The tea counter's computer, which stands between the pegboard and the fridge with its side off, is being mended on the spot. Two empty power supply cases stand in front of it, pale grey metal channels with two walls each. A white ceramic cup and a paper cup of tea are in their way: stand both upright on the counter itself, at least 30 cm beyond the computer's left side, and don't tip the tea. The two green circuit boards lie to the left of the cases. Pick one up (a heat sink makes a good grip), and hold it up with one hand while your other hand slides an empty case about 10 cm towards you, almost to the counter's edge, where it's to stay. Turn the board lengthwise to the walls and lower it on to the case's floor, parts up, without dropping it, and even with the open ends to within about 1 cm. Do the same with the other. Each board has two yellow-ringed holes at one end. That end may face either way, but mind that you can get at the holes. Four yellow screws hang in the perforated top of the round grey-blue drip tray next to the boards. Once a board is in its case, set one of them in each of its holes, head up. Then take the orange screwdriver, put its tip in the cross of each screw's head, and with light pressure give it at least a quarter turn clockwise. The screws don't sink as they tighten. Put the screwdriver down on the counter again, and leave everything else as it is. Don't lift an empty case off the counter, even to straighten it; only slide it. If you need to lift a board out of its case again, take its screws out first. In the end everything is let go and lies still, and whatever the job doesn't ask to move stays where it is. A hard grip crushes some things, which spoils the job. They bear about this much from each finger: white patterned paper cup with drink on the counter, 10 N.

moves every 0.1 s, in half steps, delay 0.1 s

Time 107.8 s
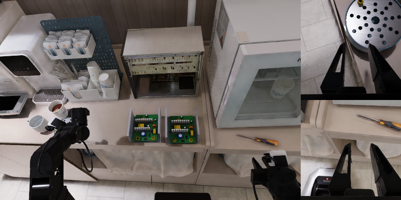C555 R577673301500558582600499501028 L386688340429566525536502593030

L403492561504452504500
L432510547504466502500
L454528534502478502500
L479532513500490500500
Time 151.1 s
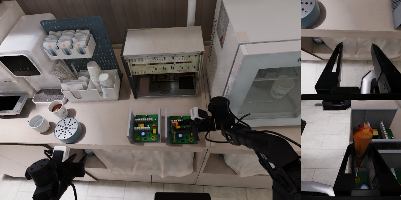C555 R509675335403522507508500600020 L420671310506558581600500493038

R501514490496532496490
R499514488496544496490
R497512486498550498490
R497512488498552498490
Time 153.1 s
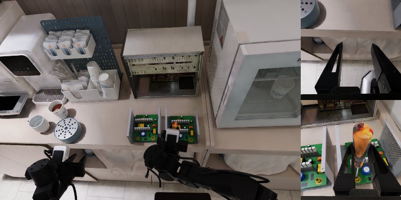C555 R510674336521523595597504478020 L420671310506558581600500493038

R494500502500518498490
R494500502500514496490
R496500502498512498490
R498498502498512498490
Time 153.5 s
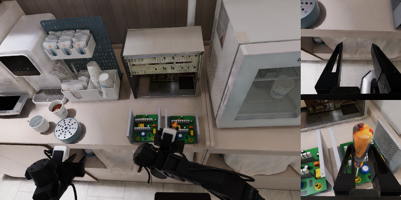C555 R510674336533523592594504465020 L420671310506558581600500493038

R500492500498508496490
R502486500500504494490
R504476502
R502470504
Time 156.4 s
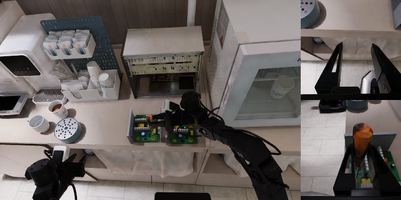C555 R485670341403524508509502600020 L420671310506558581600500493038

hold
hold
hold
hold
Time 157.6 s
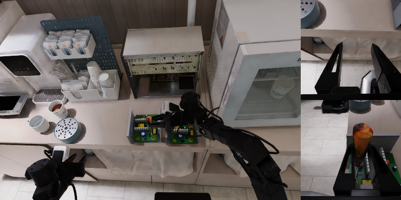C555 R484671340403523506506501600020 L420671310506558581600500493038

R502512500
R502518500
R500516500
R500514500
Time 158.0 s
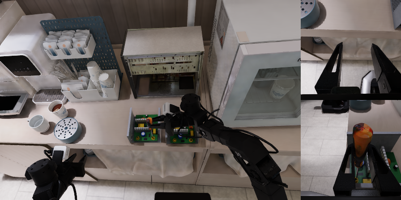C555 R485672340403522506506501600020 L420671310506558581600500493038

R500510500
R502506500
hold
hold
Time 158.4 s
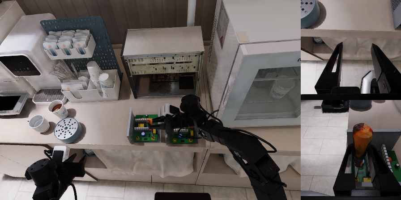C555 R485674340403522506506501600020 L420671310506558581600500493038

hold
hold
R502508498
R506514496
R506516492498508500490
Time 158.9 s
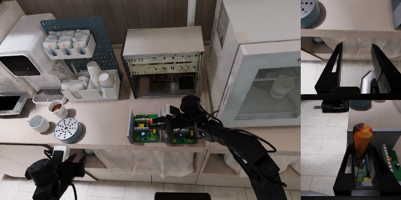C555 R485674340403522506506500600020 L420671310506558581600500493038

R503514488496518498490
R499514488496534496490
R497512486496546498490
R497510486498550498490
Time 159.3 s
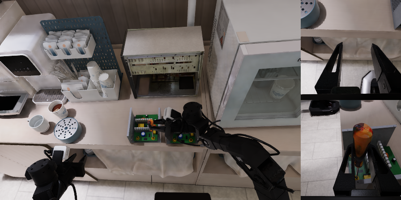C555 R485674339405521523524500597020 L420671310506558581600500493038

R495508486498552498490
R495506488498554498490
R493504488498552500490
R494500490498552500490
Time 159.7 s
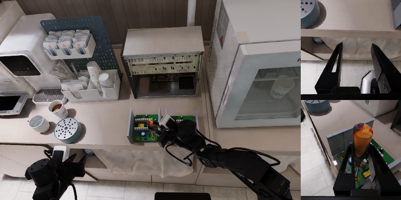C555 R485674339424521562564501577020 L420671310506558581600500493038

R492496492500554500490
R492496492500552500490
R492494496500550500490
R496488500498538500490
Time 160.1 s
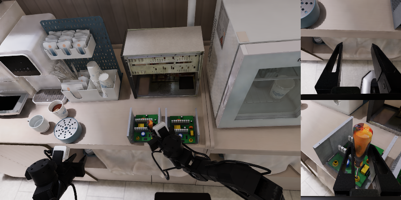C555 R486674339450521584586501551020 L420671310506558581600500493038

R498482502498524500490
R500476504500512500490
R500470502
R502472496502492502490
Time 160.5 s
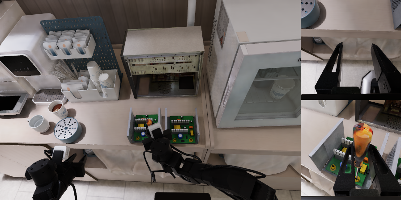C555 R485672339463523590592500538020 L420671310506558581600500493038

R502470492502484502490
R512476457500472502490
R522486429500466500490
R555492435500464500490
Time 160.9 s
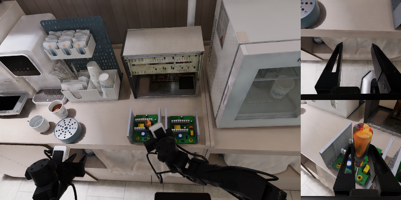C555 R485668334450522583586501551020 L420671310506558581600500493038

R580496456500462500490
R607500485500468498490
R612500496500472500490
R610498497500470500490
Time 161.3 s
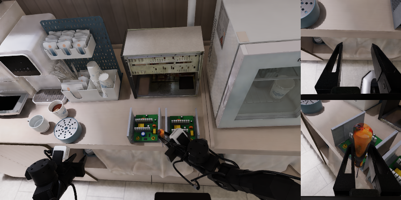C555 R501667325426522563565501576020 L420671310506558581600500493038

R610500497500470500490
R608498505500472500490
R603500513500470500490
R578500546500472500490
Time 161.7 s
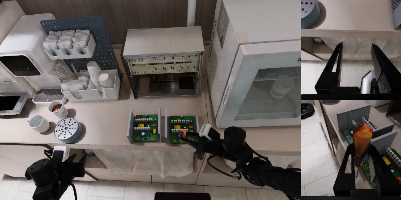C555 R520667323412522541542501591020 L420671310506558581600500493038

R556498577500474500490
R530500577500478500490
R519506561498482500490
R503510528498486500490
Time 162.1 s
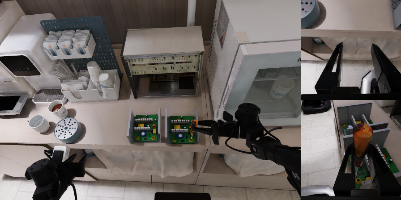C555 R527668334406522525526502597020 L420671310506558581600500493038

R495512510500490500490
R496508500
hold
hold
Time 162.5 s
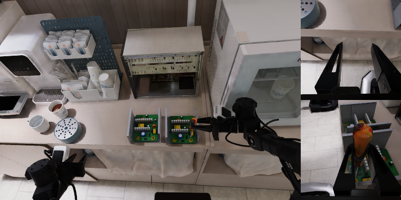C555 R527670335405522520521501598020 L420671310506558581600500493038

hold
R500506496500500498490
R502514492
R502518494
R502518498
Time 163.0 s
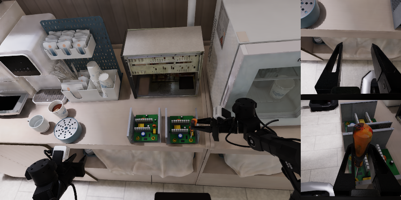C555 R527671335405523520521501598020 L420671310506558581600500493038

R502518502
R500520502
R500518500
R500514500
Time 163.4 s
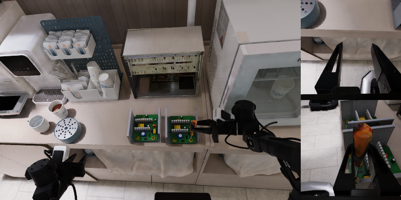C555 R527674335405523520521501598020 L420671310506558581600500493038

R502508500
R502504500
hold
hold
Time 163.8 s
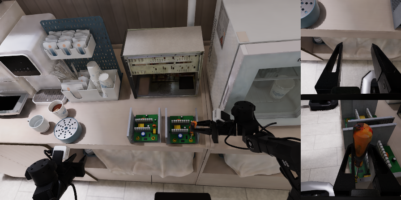C555 R527674335405522520521501598020 L420671310506558581600500493038

hold
hold
R500492500
R500482500
R502474506
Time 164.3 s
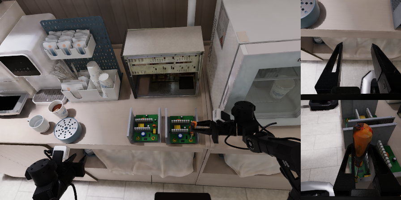C555 R527674334405523520521501598020 L420671310506558581600500493038

R505464514
R500470510
R494482502
R494492498
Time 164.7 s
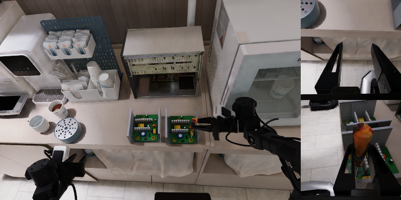C555 R527671336405523520521502598020 L420671310506558581600500493038

R496494498
R498494500
R498494500
R498494500
R498494500
R500496500
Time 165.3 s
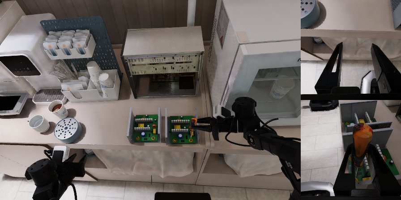C555 R527670336405523520521502598020 L420671310506558581600500493038

hold
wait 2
R502502498502502502490
R502504494
R501510490
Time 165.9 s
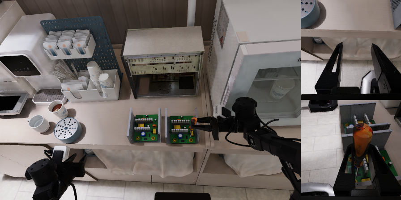C555 R527669335405522521522500598020 L420671310506558581600500493038

R501512490
R500508492
R500504496
hold
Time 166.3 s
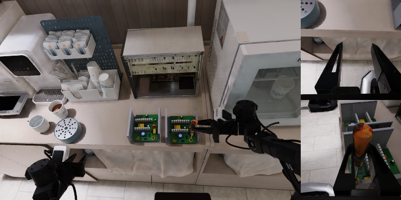C555 R527671334405522521522500598020 L420671310506558581600500493038

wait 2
R502506498
R502510496
R502514498
R502516500
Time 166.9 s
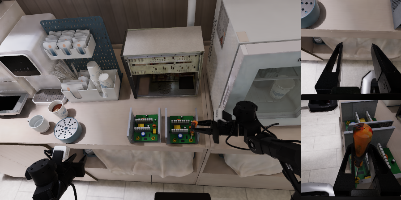C555 R527672334405522521522500598020 L420671310506558581600500493038

R502516500
R500516500
R500510500
R500506500
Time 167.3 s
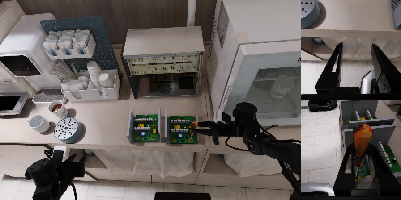C555 R527673333405522521522500598020 L420671310506558581600500493038

R500504500
R500504500
R500504500
R502504500
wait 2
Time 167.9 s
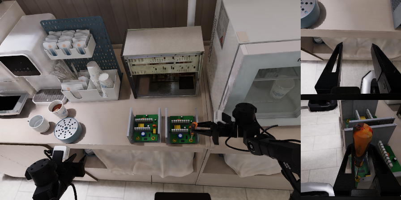C555 R527674333405522521522500598020 L420671310506558581600500493038

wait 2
R500508502
R502516504
R500516500498508500490
R500516494496516498490
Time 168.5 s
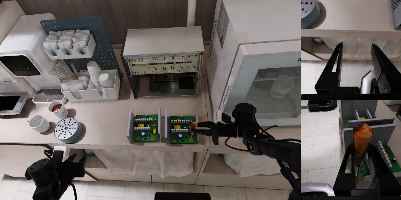C555 R527674334405521522522499597020 L420671310506558581600500493038

R500514492496534498490
R498514490494548498490
R495514488496552498490
R495512488498552498490
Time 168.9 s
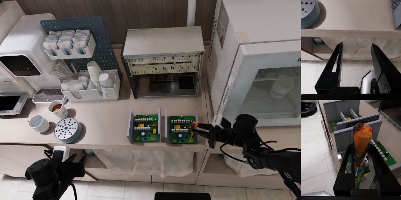C555 R527674334416520551552500586020 L420671310506558581600500493038

R494512490498552498490
R494510490498552498490
R492510490496550498490
R492508492496548498490
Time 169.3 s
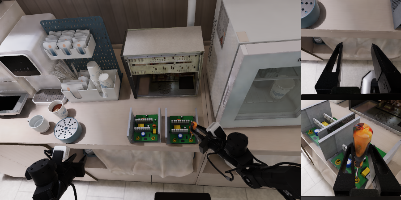C555 R527674334439520577578501562020 L420671310506558581600500493038

R490508493498548498490
R488506495498550500490
R486506497498552500490
R484506497496552500490
